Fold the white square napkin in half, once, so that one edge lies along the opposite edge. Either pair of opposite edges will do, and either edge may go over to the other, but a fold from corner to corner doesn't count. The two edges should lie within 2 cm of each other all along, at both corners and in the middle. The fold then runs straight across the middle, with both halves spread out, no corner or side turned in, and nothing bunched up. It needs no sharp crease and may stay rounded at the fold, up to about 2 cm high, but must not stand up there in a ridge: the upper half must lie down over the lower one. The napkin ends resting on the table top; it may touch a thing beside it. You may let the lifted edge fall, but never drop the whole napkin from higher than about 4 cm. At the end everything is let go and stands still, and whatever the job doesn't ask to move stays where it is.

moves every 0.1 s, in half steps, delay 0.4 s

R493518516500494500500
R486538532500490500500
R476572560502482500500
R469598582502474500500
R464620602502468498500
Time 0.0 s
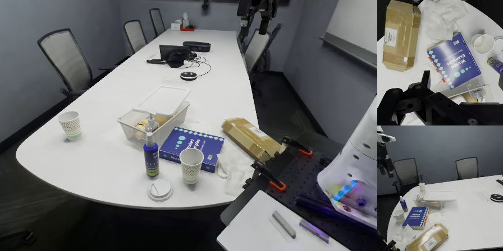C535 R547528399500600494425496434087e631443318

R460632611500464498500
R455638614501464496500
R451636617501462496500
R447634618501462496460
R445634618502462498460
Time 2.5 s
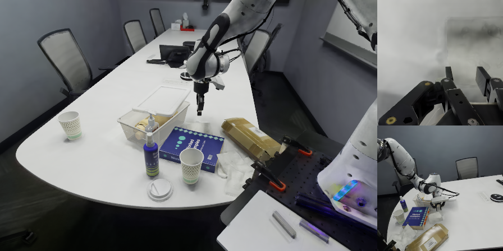C535 R520632468502600499503499400036e567489395

R496502511
R497504507
R498504502
hold
hold
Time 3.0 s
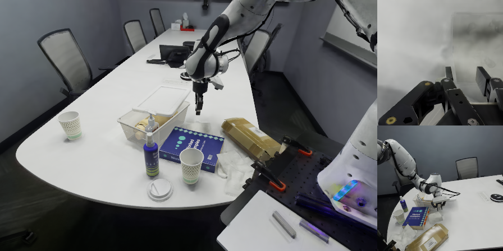C535 R518632470501600500505500400036e568491396

hold
hold
R502498498
R503498497
R503498497
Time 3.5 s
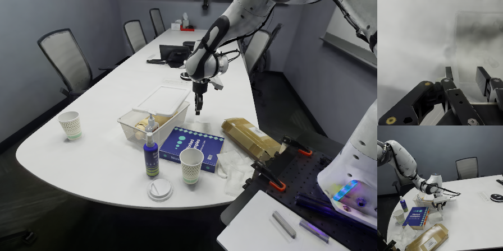C535 R518633471500600500505500400036e568492397

R503498497
R503498497
R511526496
R518556496
R520564498
R515572503
R504570511
R497558515507500503500
R491546516507498503500
R491532516507498503500
R489524517507500503500
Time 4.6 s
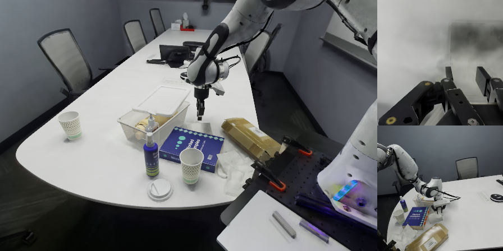C535 R521641468502600497505497400036e568496399

R491514516507500503464
R491510514505500503464
R493508514505500503467
R492506512505500503476
R494506511505500503485
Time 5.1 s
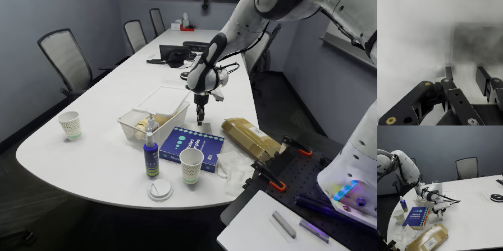C535 R521648468502600497506497400035e567501400

R494506509505500503491
R496506509505500503491
R497506507502500502491
R499504504
hold
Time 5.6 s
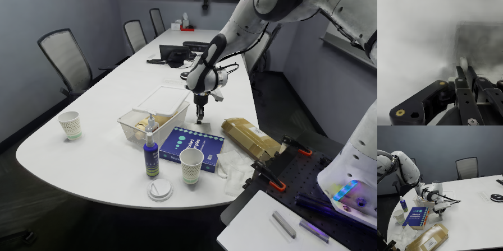C535 R521648469502600498506498400009e567502400

hold
hold
R510480500
R518458500
R529414504
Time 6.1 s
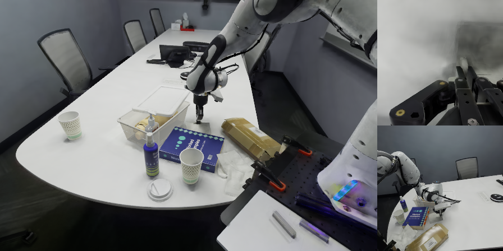C535 R520649470501600500506500400009e567502400

R538372506
R538338506
R533364491
R531360483493500497491
R526374478493500495491
R522378477493500495491
R521408473493500495491
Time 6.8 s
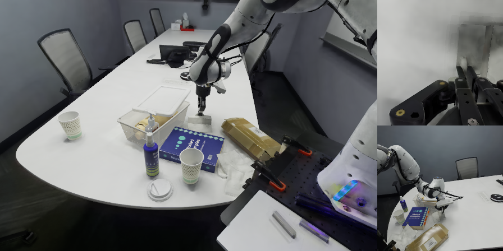C535 R522636477499600503506503400009e570495400

R520438469493500495491
R521466465491500496491
R521482465491500496491
R520486467493500495491
R516482470493500495491
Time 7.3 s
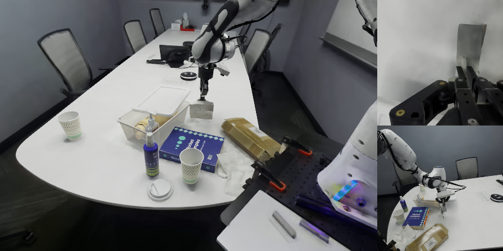C535 R523617480499600503505504400009e574483396

R511480475495500497491
R506480482
R504486489
R501494494
hold
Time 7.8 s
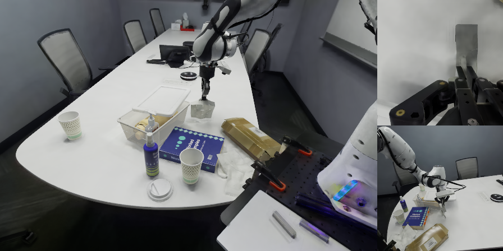C535 R525616477500600501505501400009e575481395

R498506500
R497506503
R497506505
R495504505
R495504505
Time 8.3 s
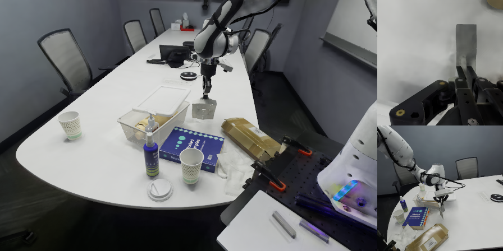C535 R526613475501600500506500400009e576478394

R495504505
R495504505
R497504507
R497504507
R497504507
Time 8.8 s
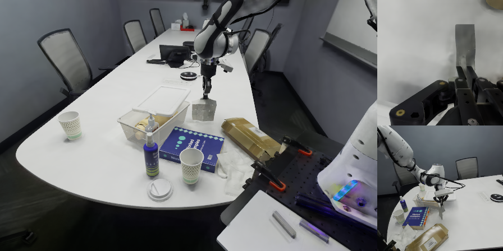C535 R526614475501600500506500400009e575478394

R497504507
R497504507
R497504507
R499502504
hold
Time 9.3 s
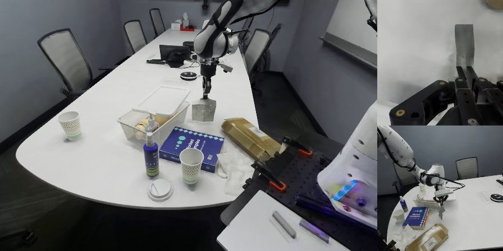C535 R526614475501600500506500400009e575478394

hold
hold
hold
hold
hold
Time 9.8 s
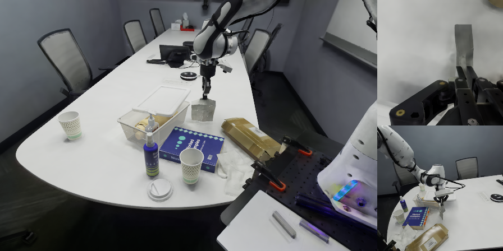C535 R526614475501600500505500400009e575479394

hold
hold
hold
hold
hold
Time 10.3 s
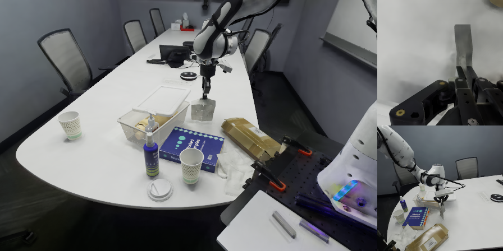C535 R526614476501600500505500400009e575479394

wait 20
R501516475
R504532450
R504538442
R505538427
R506534421
R507520435
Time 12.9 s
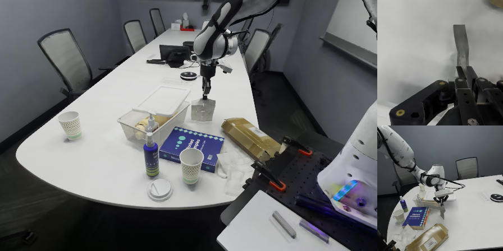C535 R526615475501600500505500400009e575479394

R509526435
R509536437
R508536443
R507552447
R505564454
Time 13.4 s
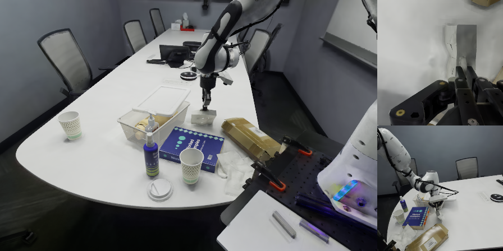C535 R526624462501600500506500400009e573479393

R502570463
R498546490
R495516515
R490500547
R487498572
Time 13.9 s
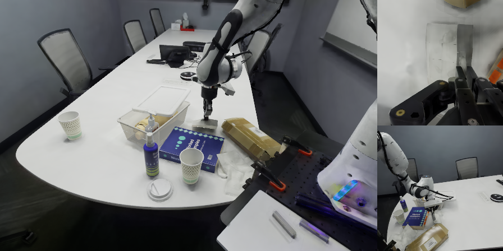C535 R528632452501600500506500400009e571479392

R492516575
R496534566
R498546556494498499491
R495548544494496499491
R493538532494496499491
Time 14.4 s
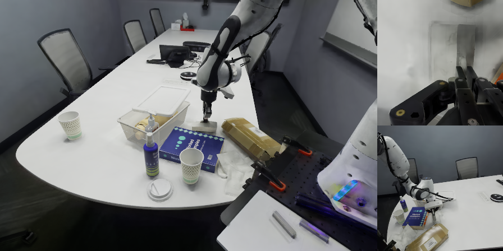C535 R527635455500600502505502400009e570482393

R491532524494496499491
R492528520494496499491
R494526518494496499491
R496528517494496499491
R497528517494496501491
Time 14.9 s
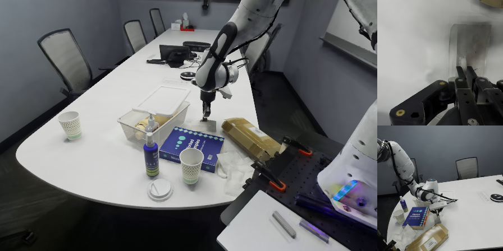C535 R527639463501600503504503400009e570489397

R498530519494496501491
R499524516494496501491
R497520513494496501491
R496514509494496501491
R495510507494496501491
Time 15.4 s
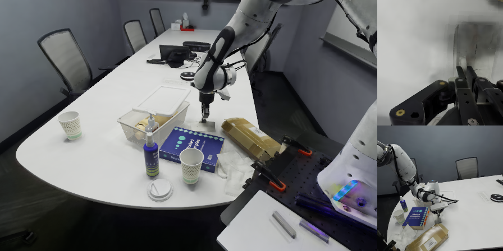C535 R527643465501600503504503400009e569492398

R495508507494496501491
R495508505494496501491
R495508505494498501491
R497508503
R496506501
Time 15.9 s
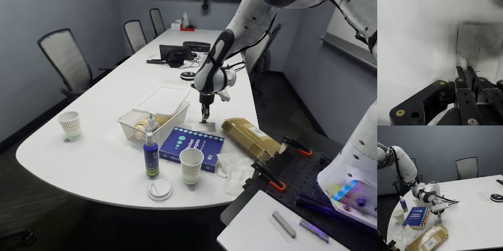C535 R527644466501600503504503400009e569494399

R498504498
hold
hold
hold
hold
